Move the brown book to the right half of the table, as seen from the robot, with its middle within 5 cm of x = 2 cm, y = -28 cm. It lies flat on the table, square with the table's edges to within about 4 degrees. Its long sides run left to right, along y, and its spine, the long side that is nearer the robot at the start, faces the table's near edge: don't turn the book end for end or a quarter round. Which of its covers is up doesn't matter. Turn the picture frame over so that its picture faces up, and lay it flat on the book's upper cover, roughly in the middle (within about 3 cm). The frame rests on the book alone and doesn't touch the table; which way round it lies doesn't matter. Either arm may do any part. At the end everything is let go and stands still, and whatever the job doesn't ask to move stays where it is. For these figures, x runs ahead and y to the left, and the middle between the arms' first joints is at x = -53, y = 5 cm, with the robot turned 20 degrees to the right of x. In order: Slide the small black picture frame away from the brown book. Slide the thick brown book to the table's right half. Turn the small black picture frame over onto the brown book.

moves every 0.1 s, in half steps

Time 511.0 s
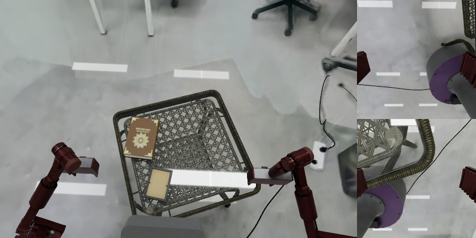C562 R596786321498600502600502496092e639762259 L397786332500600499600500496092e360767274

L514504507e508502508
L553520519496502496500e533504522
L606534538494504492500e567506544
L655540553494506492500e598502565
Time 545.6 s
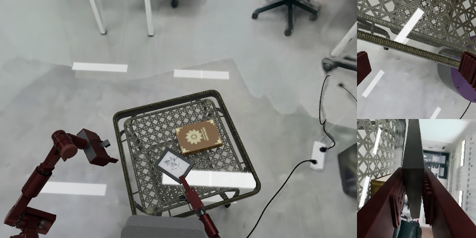C562 R508779332458511590483401504014e586775185 L425779355541590513554487417090e351757281

R584500686490562493490e335524587
R579500652484558493490e343506587
R565500617482550497490e356488582
R545500584482540501490e376478571
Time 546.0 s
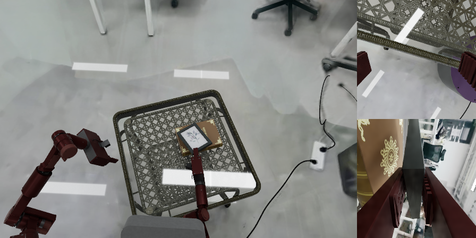C562 R525780362498523597484404523014e556776201 L425779355541590513554487417090e351757281

R527500551484528501490e411476553
R510500528490516503490e448484531
R501498510496506502490e479492513
hold
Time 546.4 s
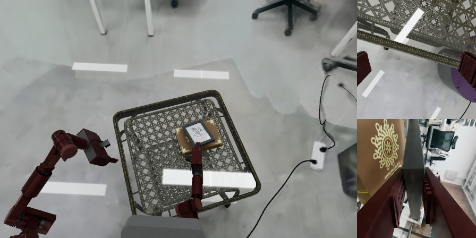C562 R527780367507529595488405530014e544773208 L425779355541590513554487417090e351757281

hold
hold
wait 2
R498508504
R496516508
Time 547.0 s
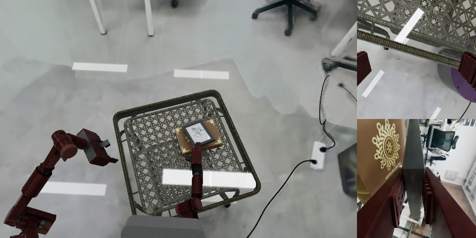C562 R526781367508530595488405530014e545774209 L425779355541590513554487417090e351757281

R495518510e544526528
R497516510e556532533
R501518510
R497518510
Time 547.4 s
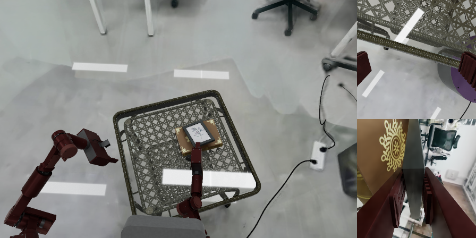C562 R527785370508530595488406531014e552778214 L425779355541590513554487417090e351757281

R496512508492500500517e522512529
R498506504482500501517e516512539
R498502506480500503522
R500504506480500503514
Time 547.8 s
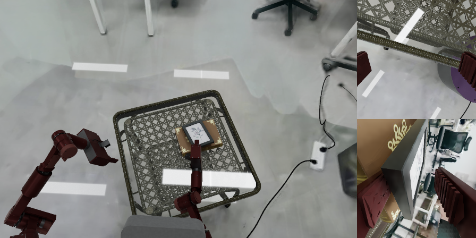C562 R526787371507541591488410542042e553779220 L425779355541590513554487417090e351757281

R500506508480500503519e511506547
R498508508482500503515e523510559
R504504496490500501500
R507498484
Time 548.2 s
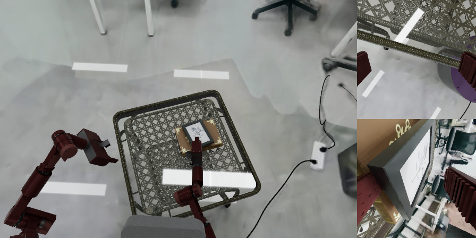C562 R527788371507550586490414550059e555780227 L425779355541590513554487417090e351757281

R509500477e540514498
R509500479e548516503
R507500490
R505502488
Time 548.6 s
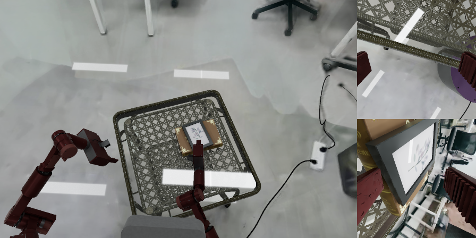C562 R528788367507550586489414551059e561782226 L425779355541590513554487417090e351757281

R507500484
R507500486e528508500
R505494488500500500510e529508508
R505486490500500500510
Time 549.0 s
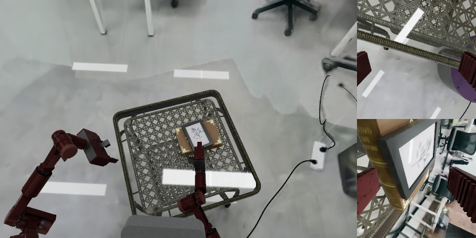C562 R530787364507550586489414551068e565783225 L425779355541590513554487417090e351757281

R504480492500500500514
R504476494500500500512
R502478494500500500515
R502480494500500500512
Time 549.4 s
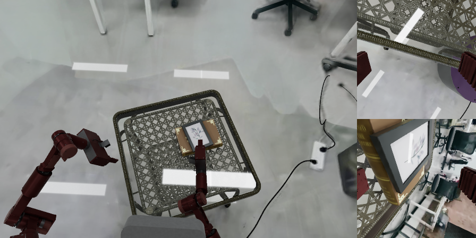C562 R530782363507550586489414551091e565783226 L425779355541590513554487417090e351757281

R502488496e509502510
Re511502509
hold
hold
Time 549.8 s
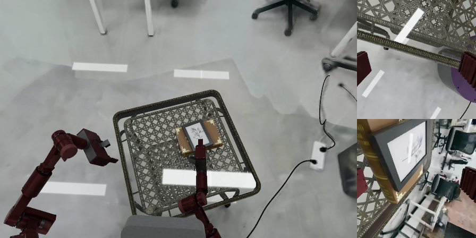C562 R530781363507550586489414551092e565783226 L425779355541590513554487417090e351757281

hold
R513484483500504500500e500500492
R547448443500516498500e497500474
R573424414500524500500e496498460
R562440426500520502500e498498466
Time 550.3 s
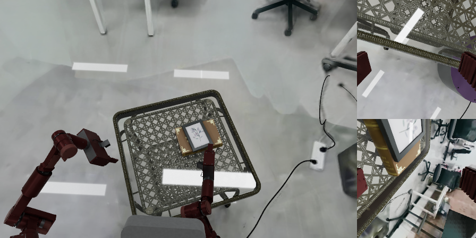C562 R541770351517550585495414551092e565783222 L425779355541590513554487417090e351757281

R526476466500508500500e499500484
R504496496
hold
hold
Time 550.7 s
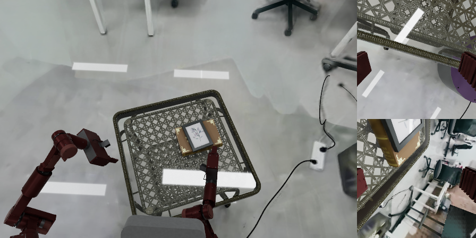C562 R543768348519550585496414551092e565783220 L425779355541590513554487417090e351757281

hold
hold
hold
hold
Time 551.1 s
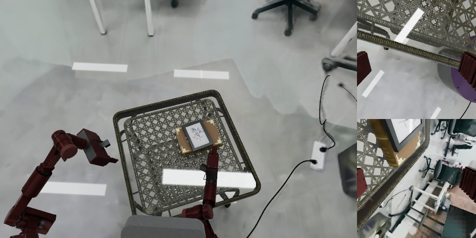C562 R543768348519550585496414551092e565783220 L425779355541590513554487417090e351757281

hold
hold
hold
hold
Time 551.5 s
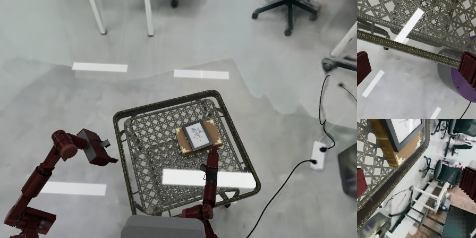C562 R543768348519550585496414551092e565783220 L425779355541590513554487417090e351757281

hold
hold
hold
hold
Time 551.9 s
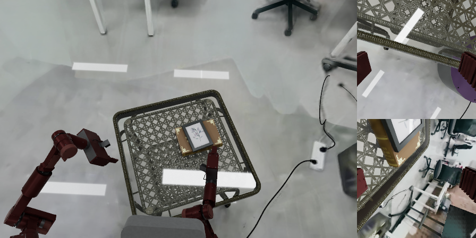C562 R543768348519550585496414551092e565783220 L425779355541590513554487417090e351757281

done
